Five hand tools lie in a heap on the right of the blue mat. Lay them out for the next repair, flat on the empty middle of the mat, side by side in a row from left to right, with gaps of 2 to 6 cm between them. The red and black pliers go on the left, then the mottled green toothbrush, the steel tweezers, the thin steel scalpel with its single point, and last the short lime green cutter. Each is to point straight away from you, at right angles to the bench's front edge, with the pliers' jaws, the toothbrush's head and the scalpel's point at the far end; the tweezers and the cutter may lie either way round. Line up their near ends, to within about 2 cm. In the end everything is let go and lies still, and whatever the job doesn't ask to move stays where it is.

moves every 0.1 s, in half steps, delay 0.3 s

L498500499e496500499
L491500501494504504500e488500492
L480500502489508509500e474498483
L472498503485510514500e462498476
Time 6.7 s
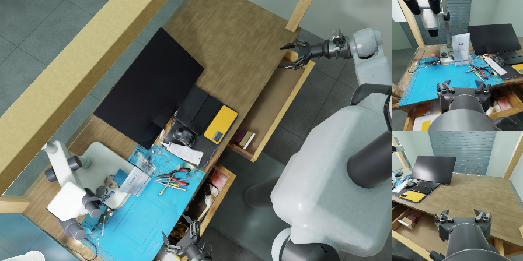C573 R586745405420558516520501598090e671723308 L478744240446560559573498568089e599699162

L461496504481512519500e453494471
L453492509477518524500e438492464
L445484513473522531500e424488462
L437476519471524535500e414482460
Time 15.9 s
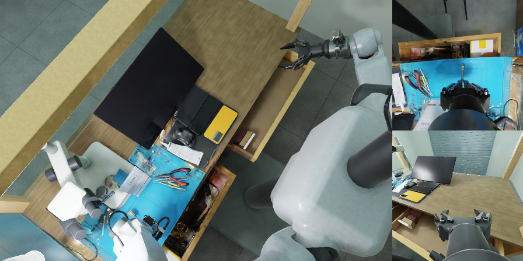C573 R586745405420558516520501598090e671723308 L455756234498600505443503418009e490603204

L478518497
L482516496499496502492
L484512499
L485510499
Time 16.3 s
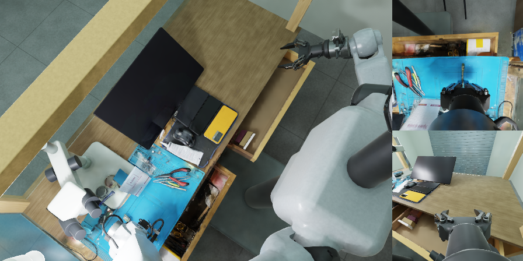C573 R586745405420558516520501598090e671723308 L451760232498600503446502416009e488606205

L485508499
L487508500501498503492
L489508501
L490508499
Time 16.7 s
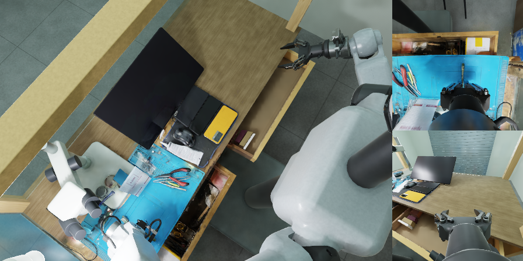C573 R586745405420558516520501598090e671723308 L449762231497600503447501415009e487608205

L491506501499500502514
L495504503499500502512
L497500503499500502510
L495500503
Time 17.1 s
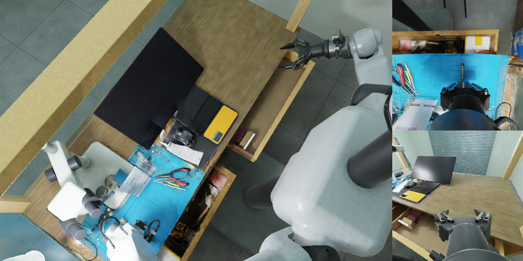C573 R586745405420558516520501598090e671723308 L448764231497600503448501415010e486609205

L497500503
hold
hold
hold
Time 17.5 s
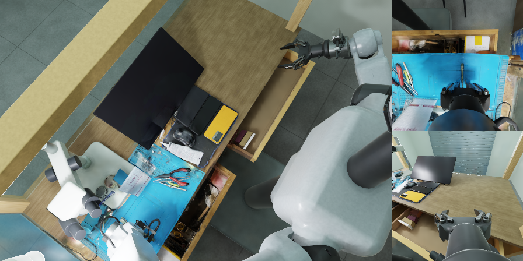C573 R586745405420558516520501598090e671723308 L447764231496600502448500415020e486609206

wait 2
L517466512500494500500
L537432523501490498500
L547444543499490497521
L548474550499488497521
L552486560499488497515
L534492537499492497500
L533492541501494498500
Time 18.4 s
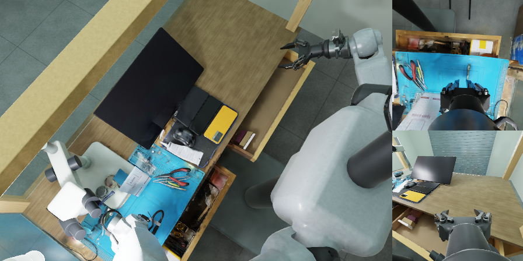C573 R586745405420558516520501598090e671723308 L453755237496600501455499411032e491602207

L539492547498488499500
L546488562499490497500
L531494538
L519500542499494497500
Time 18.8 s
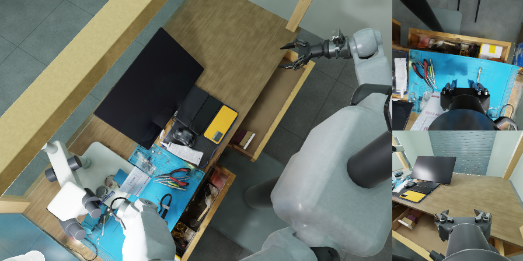C573 R586745405420558516520501598090e671723308 L460752246496600500462499407041e491599213

L519506557498488499500
L515504575500488500500
L510504546500492500500
L505502546498492499500
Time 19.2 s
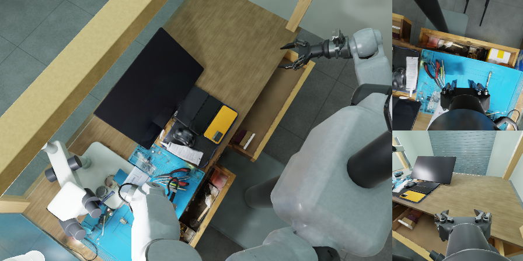C573 R586745405420558516520501598090e671723308 L466752256498600499469499405041e491598220

L510500558498488499500
L507498572500490500500
L505500546
L514474553498490499500
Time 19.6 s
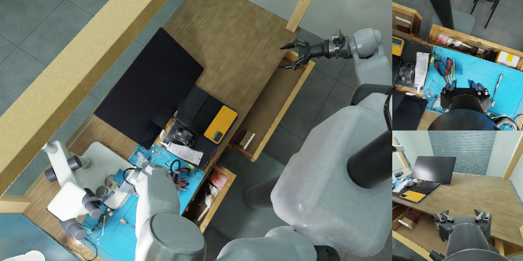C573 R586745405420558516520501598090e671723308 L469752267499600498477498403041e490600229

L527446570498482499500
L514458560501490503500e511488506
L499484521e496502488
L500500500
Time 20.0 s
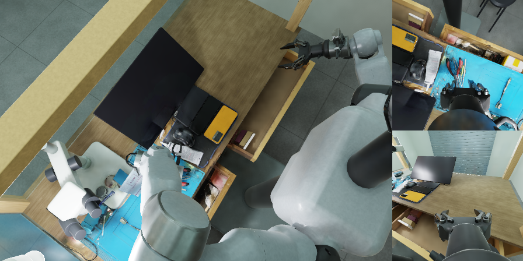C573 R586745405420558516520501598090e671723308 L472749278500600496485496401041e491600236

hold
hold
hold
L503530497503488499507
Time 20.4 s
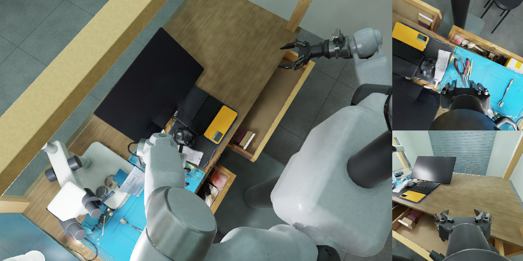C573 R586745405420558516520501598090e671723308 L473745283499600497488497401041e492599237

L504560495503476499507
L507546492501482498505
L502542494500490500500e472536495
L499550497502492501500e470546496
L505538497
L502520501
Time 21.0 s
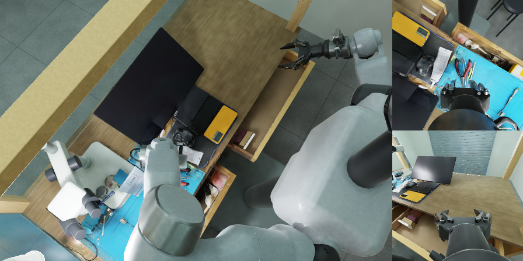C573 R586745405420558516520501598090e671723308 L473755283499600498500498400047e487605239

L497518503
L500518500
L500510500e490516492
L499504502500500500460e491512489
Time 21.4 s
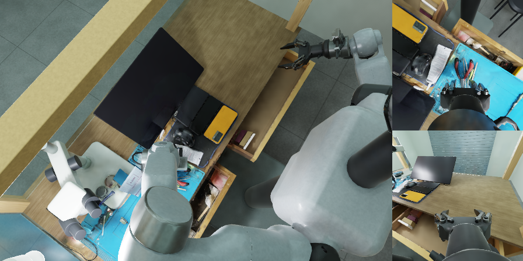C573 R586745405420558516520501598090e671723308 L474760282500600498502498400047e484610238

L499502502500500500460
L499500502500500500464
L500500500500500500474
L498500499500500500474
